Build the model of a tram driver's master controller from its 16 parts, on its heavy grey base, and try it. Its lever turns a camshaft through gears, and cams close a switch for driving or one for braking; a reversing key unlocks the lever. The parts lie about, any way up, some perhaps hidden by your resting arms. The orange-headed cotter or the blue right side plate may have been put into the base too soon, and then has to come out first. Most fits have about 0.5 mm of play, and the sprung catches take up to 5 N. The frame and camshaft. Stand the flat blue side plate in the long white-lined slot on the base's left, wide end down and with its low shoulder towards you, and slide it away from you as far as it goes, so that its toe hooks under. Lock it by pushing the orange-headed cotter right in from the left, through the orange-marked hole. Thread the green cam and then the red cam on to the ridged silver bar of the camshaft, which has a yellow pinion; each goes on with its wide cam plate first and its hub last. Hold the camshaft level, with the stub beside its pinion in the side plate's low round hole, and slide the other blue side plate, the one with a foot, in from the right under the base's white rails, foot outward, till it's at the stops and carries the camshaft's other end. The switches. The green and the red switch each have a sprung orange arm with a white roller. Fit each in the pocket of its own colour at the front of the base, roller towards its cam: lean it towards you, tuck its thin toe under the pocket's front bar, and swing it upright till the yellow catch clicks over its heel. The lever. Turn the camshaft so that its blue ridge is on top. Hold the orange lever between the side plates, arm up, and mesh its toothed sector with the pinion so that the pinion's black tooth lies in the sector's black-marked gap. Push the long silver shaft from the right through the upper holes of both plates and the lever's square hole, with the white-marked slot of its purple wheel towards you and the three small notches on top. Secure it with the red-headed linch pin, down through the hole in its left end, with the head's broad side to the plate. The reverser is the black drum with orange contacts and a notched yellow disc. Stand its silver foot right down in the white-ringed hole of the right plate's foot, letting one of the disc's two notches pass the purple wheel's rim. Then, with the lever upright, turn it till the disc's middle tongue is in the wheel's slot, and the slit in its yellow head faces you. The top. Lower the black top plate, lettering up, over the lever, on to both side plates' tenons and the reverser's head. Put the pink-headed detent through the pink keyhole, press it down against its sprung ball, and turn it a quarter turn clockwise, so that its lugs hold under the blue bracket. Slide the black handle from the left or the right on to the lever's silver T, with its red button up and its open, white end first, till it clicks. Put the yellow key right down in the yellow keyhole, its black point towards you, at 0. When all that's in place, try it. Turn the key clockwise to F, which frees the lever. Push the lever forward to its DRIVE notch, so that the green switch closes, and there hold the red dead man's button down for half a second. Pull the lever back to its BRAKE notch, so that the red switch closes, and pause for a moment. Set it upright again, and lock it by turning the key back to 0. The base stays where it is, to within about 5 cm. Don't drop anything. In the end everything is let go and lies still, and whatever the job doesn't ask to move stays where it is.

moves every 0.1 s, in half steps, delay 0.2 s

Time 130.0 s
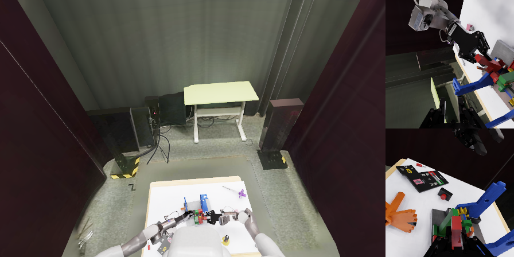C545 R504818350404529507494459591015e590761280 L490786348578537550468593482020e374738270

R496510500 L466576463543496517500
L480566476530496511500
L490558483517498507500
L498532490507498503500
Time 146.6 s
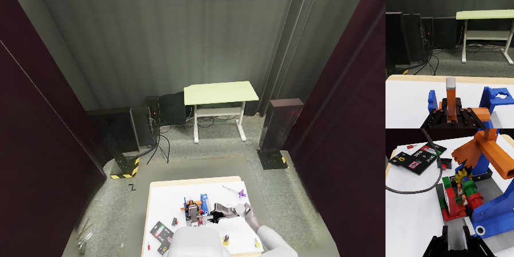C545 R512830353417556502508508599025e597753288 L483797372486526595599500515013e430774262

hold
L501496503
L501496503
hold
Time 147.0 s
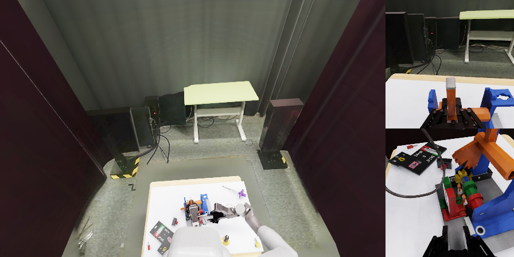C545 R512830353417556502508508599025e597753288 L484798372483526595598500518013e433774262

hold
hold
L497506512
L497514523
L496512518
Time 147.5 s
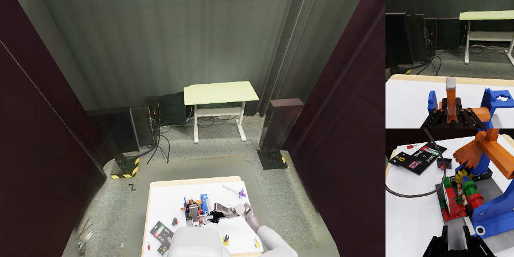C545 R512830353417556502508508599025e597753288 L484798372483526595598500518013e433774262

L498510514
L500510515
L497512516
L499508513
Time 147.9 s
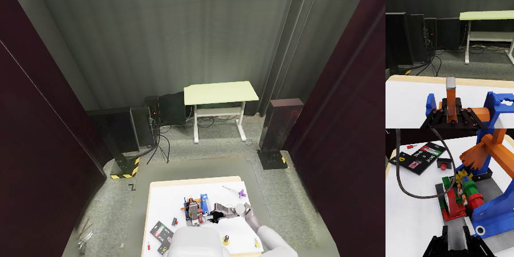C545 R512830353417556502508508599025e597753288 L483800376483525595598500518013e434774264

L499510502
L502512494
L504516491
L505516489
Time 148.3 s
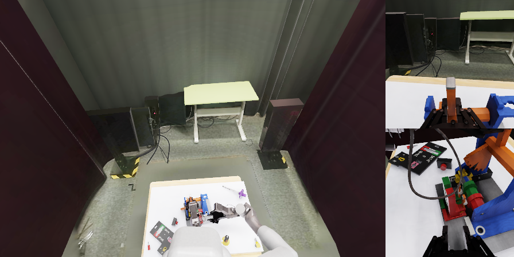C545 R512830353417556502508508599025e597753288 L483801378483525595598500518013e434774266

L503512493
L502506494
L503504497
L503502497
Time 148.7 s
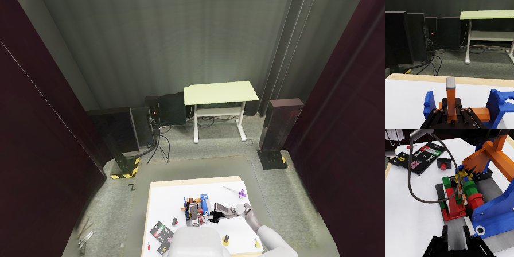C545 R512830353417556502508508599025e597753287 L483803377482525595598500518013e434774265

L503502497
L503502497
L503502497
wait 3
R512494507508504492500
R522488514515508485500
R552488527523512477505
R571492537527516473505
R587494545529518469505
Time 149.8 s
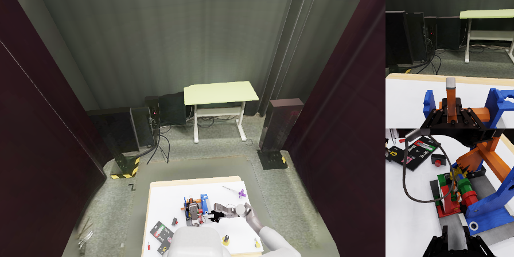C545 R514829355421560508511502599025e599751286 L483804377483526595598500518013e434774265

R590494544529518469500
R596494544528520471500
R598494540525520472500
R599492539524518471500
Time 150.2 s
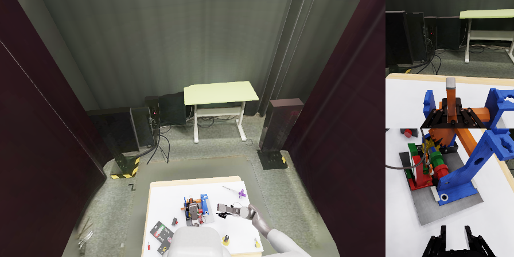C545 R533828366440572534523475594031e608743280 L483804377483526595598500518014e434774265

R600490537524518471500
R602490536524518471505
R604492532522520468505
R603492529522520468500
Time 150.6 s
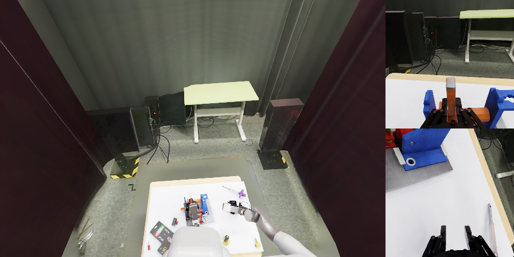C545 R553826375462575554529454584032e613738277 L483804377483526595598500518014e434774265

R600490526522518468500
R596498524521518468500e497508486
R592504525521518468500e490522489
R561518520515514476500
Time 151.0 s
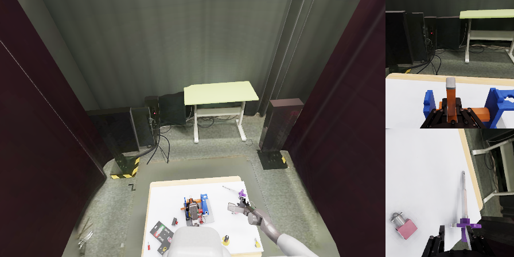C545 R574824382488570571526434570035e614735274 L483804377483526595598500518014e434774265

R535526515510510482500
R511518509506506492500
R502506505
R500498504
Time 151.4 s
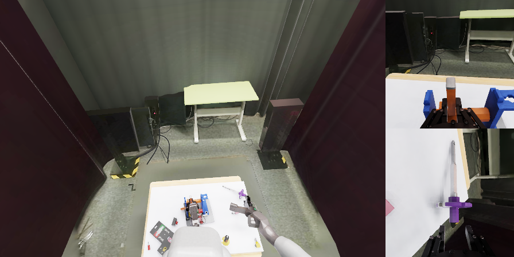C545 R586827385505563578520423561035e612740273 L483804377483526595598500518014e434774265

R501498503
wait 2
R501496498509498495500
R502494496518494488500
R499508482528490480500
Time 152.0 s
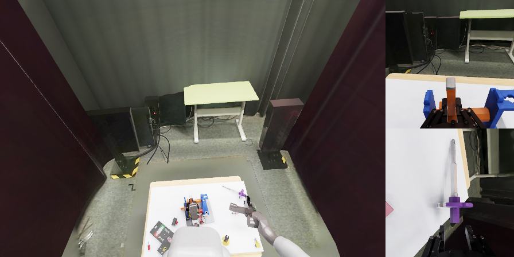C545 R586827386506561579520422559035e611742273 L483804377483526595598500518014e434774265

R500516474537488475500
R498534471537488475500
R501540478537490475500
R501540492526494481500
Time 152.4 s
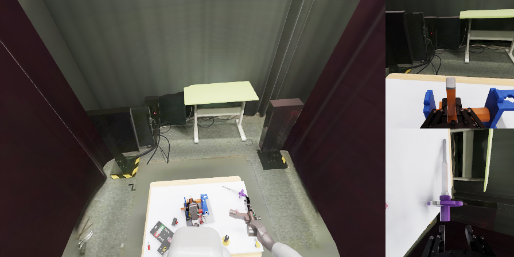C545 R586825385508538592502408538035e607746271 L483804377483526595598500518014e434774265

R503536503516496487500
R502514510509498495500
R500508504
hold
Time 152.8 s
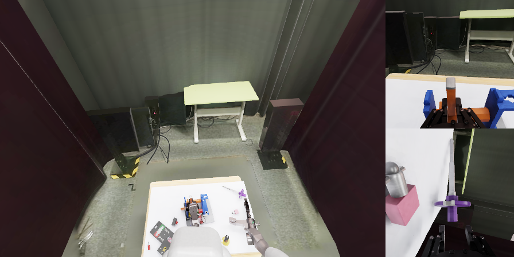C545 R586831384507521598489403521035e599755271 L483804377483526595598500518014e434774265

hold
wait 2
R502492501491502505500
R501482503482504512500
R505466504470506520500
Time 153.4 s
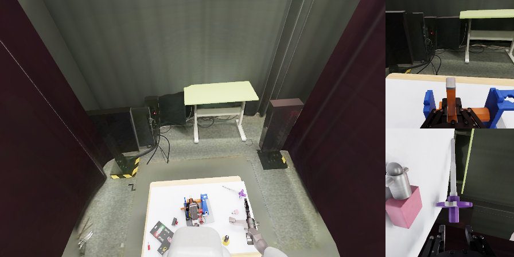C545 R586832384507522597490403522035e599755272 L483804377483526595598500518014e434774265

R505460504458508526500
R504458511458508527500
R500466515458508527500
R500484520470506520500
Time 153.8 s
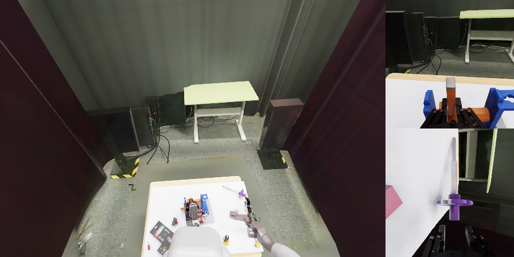C545 R587829384507547588507412547035e608746271 L483804377483526595598500518014e434774265

R502492525484504513500
R502502512491502507500
R503498508
R501498503
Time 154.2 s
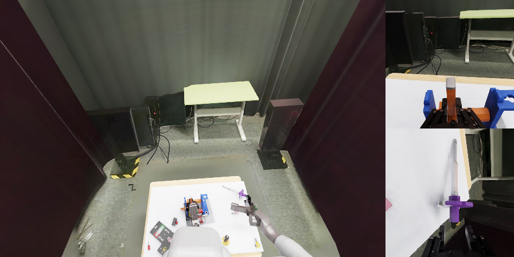C545 R587827386503565576519425563035e612740274 L483804377483526595598500518014e434774265

hold
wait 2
R499502497511498494500
R500506496523496488500
R495522482522494484500
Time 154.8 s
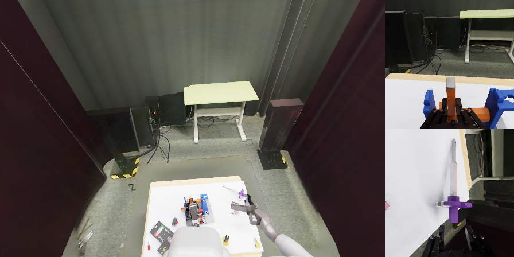C545 R587826388503564577519424562035e612740275 L483804377483526595598500518014e434774265

R495524481522494484500
R496520483518496488500
R498520484518498488500
R497516486521496487500
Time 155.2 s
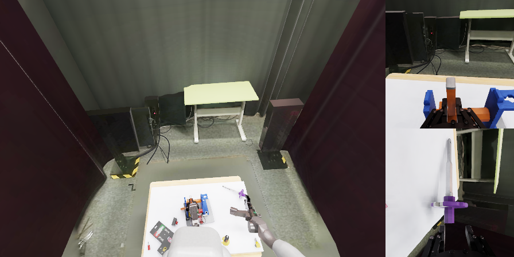C545 R587827387506548587508412548035e609744272 L483804377483526595598500518014e434774265

R497518486510498491500
R500514491
hold
hold
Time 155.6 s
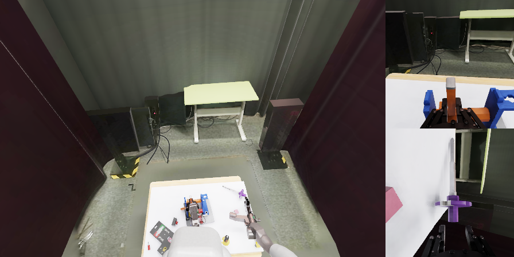C545 R587830385507538592501408538035e606749271 L483804377483526595598500518014e434774265

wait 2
R499496502491502507500
R498492504481506514500
R500480509475508517500
R500478511472508518500
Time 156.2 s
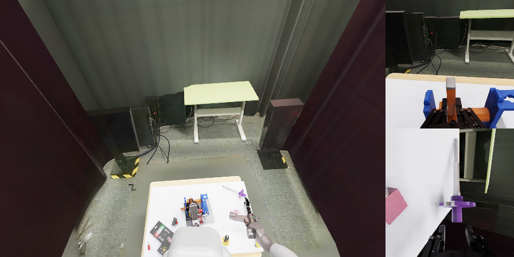C545 R586831384507544590505410544035e607747271 L483804377483526595598500518014e434774265

R499476513478506516500
R499478513481506514500
R499486506490502509500
R500488509
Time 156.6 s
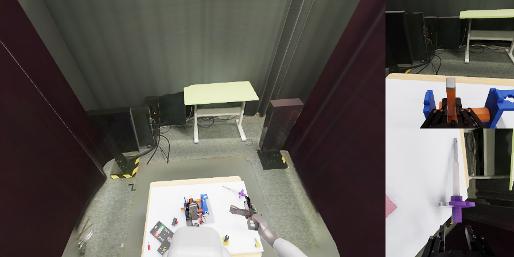C545 R586829385506561579518422559035e611742273 L483804377483526595598500518014e434774265

hold
hold
hold
hold
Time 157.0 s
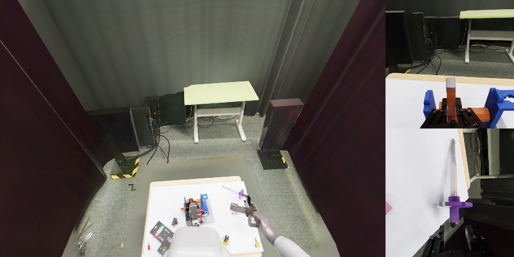C545 R586827386504563578520423561035e611741274 L483804377483526595598500518014e434774265

R501512518
R504524530
R501520527
R501516522
R499516522
R500516520
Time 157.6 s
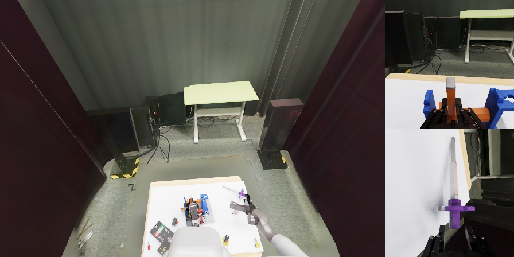C545 R587831390504563578520423561035e609744276 L483804377483526595598500518014e434774265

R499512517
R501510513
R499510513
R499510513
